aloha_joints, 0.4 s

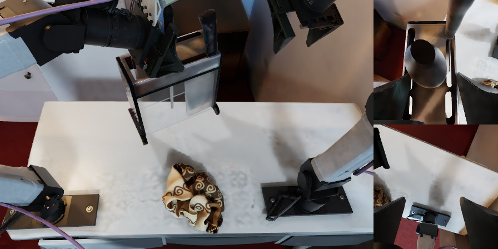R joints 9 86 105 -86 -6 -8, 273 -257 277, 35 15 -92, 31 -95 -4, 87. L joints -46 69 71 -29 18 11, 219 16 296, 37 -82 -43, -92 -39 -3, 72. Camera -200 18 653, 56 -5 -82, -5 -100 3
[-0.805, 1.201, 1.242, -0.511, 0.309, 0.188, 0.83, 0.149, 1.509, 1.828, -1.504, -0.100, -0.142, 1.00]

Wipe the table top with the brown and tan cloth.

[-0.621, 1.081, 1.099, -0.608, 0.369, 0.212, 0.67, 0.372, 1.524, 1.753, -1.452, -0.142, -0.073, 1.00]
